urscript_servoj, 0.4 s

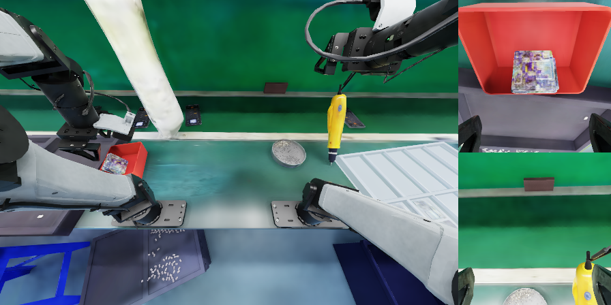R joints -18 52 65 -49 -16 -10, 277 -270 304, 82 2 -57, 2 -100 -2, 98. L joints 32 73 58 -70 -15 110, 161 382 133, -6 27 -96, -97 -23 0, 89. Camera -87 1 425, 61 0 -80, 0 -100 0
servoj([-0.3085, 0.9145, 1.1341, -0.8487, -0.2826, -0.1765]) # right
rq_move(0) # right
servoj([0.5576, 1.2813, 1.0120, -1.2136, -0.2643, 1.9132]) # left
rq_move(23) # left

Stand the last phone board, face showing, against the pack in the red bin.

halt
